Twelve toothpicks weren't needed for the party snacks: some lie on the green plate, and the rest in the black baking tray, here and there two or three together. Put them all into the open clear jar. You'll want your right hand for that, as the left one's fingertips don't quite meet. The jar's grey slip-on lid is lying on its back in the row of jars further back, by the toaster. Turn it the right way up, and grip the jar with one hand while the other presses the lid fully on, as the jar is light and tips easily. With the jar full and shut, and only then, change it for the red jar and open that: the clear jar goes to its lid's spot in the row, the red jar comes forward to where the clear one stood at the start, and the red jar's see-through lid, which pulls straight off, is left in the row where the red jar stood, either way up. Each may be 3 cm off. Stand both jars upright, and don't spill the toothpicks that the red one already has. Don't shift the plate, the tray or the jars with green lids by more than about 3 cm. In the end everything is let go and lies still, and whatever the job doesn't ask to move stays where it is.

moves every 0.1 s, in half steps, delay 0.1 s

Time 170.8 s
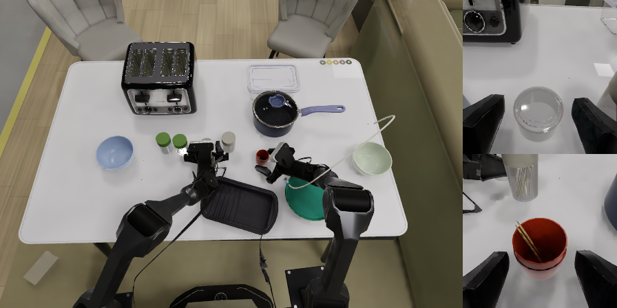C562 R530739369430553548558501582064 L478736383497543590600501503062

R506480491 L496486487
R515460487 L498462476
R528440480 L501440462
R535428476 L505424452
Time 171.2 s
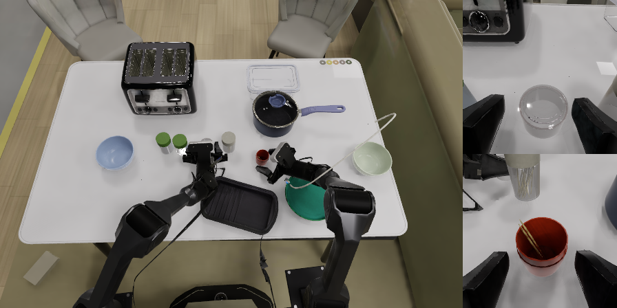C562 R531737367430553547557502582064 L477734382495544590600502504062

R544436475501506501500 L508420443
R551448477501512501500 L508424441
R548460482501514501500 L508440446
R559464482501520501500 L507454453
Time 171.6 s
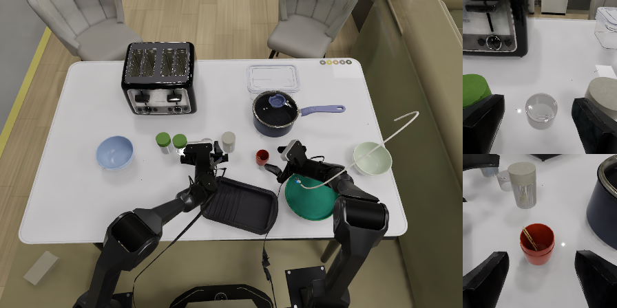C562 R538727364431552550559501581064 L478720374495543590600501505062

R571466482501528501500 L505466458
R578466481501532501500 L502472460
R580468478501534501500 L505486472
R585468476501538501500 L507498482
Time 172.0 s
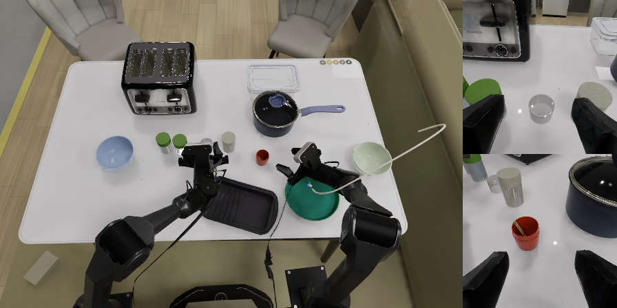C562 R546722361436551557567501574064 L478713369494542590600501506062

R585472476500538503500 L508508489
R578478475500538503500 L507512490
R568484477499534501500 L508512491
R558490481499530501500 L508510491
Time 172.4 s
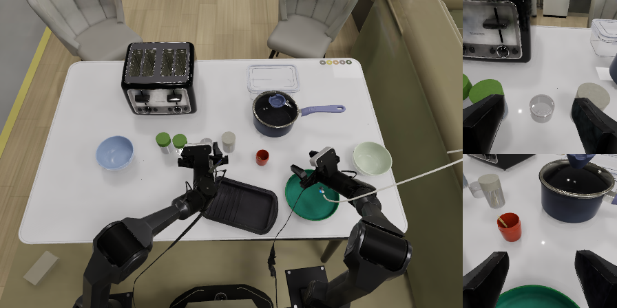C562 R560715356447550569580500560064 L477712368494542590600501506062

R549494484499526501500 L507508493
R539498488499522501500 L506506497
R535500490499520501500 L504502499
R532502493499518501500
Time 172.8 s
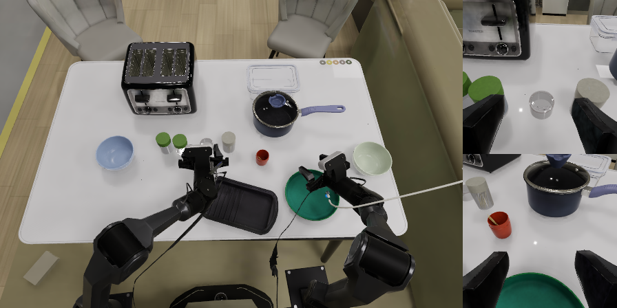C562 R565713353454549574585500552064 L478713367494543590600502505062

R530502493499516501500
R530504493499516501500
R530504493497516500500
R530504493497516500500
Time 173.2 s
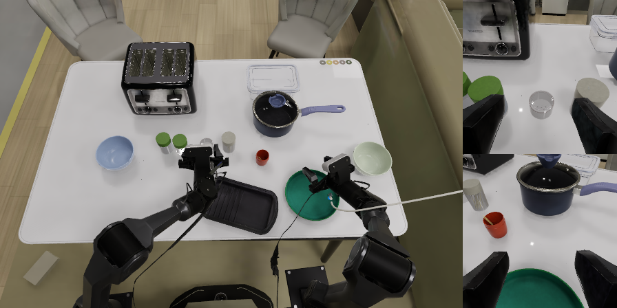C562 R568712351458548577588500548064 L478713367495543590600502505062

R524506495496514501500
R520508497497512503500
R517510500497510503500
R514510500496508501500
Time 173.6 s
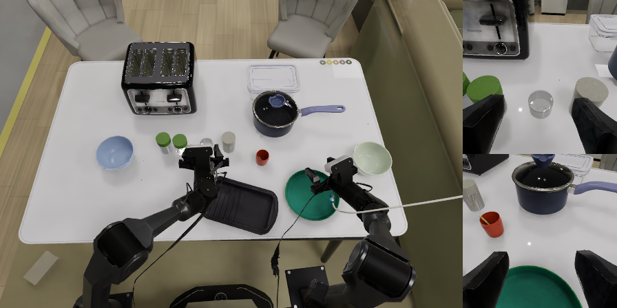C562 R570711350460548578589500546064 L478713367495543590600502505062

R513508501497508500500
R513508501497508500500
R510508501499506501500
R507506501
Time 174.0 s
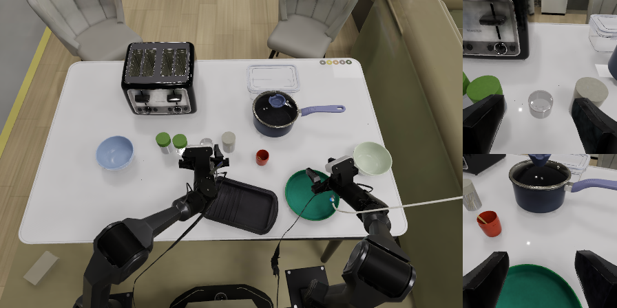C562 R571712350462549578590500543064 L478713367495543590600502505062

R504504501
R501504501
R500504500
R500504500
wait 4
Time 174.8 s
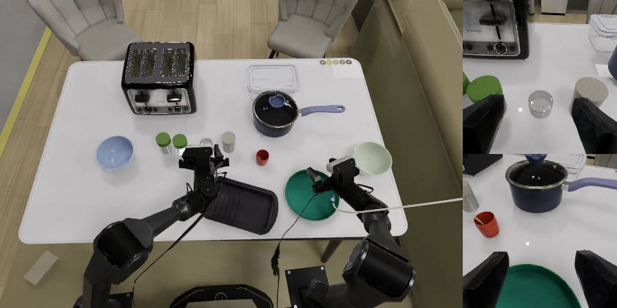C562 R572712350463549579591501542064 L478713367495543590600502505062

hold
hold
hold
hold
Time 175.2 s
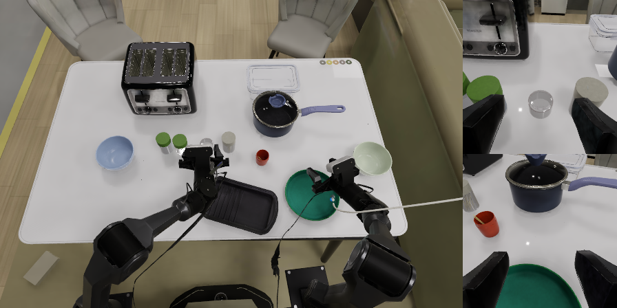C562 R572712350463549579591501542064 L478713367495543590600502505062

hold
hold
hold
hold
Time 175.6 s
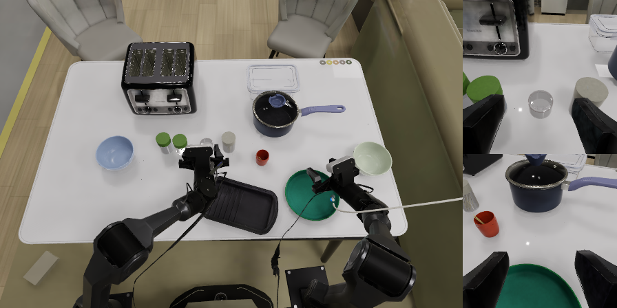C562 R572712350463549579591501542064 L478713367495543590600502505062

done
